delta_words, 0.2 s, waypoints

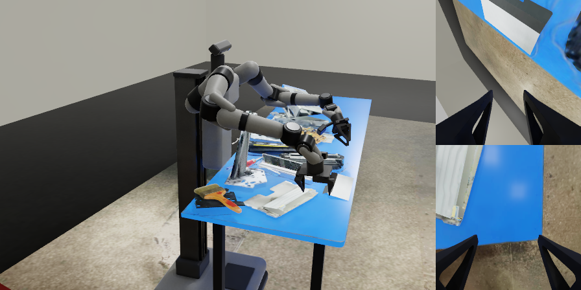R 344 690 1427, 16 96 21, 91 -6 -41, 88. L 579 677 1901, 26 65 -71, 9 72 69, 45. Base. Camera 830, 0 34 94, 100 0 0

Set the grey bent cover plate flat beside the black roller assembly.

done
